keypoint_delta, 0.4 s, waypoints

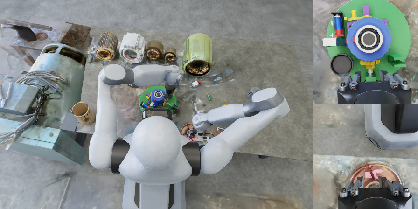R 262 1251 400, 1 100 0, -100 1 7, 36. L 92 1160 643, -1 100 1, 54 0 84, 42. Camera 1291, 1 89 46, 100 -1 0

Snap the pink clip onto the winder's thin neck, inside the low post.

R500519499504500501495500501 L500500500503500504498500497
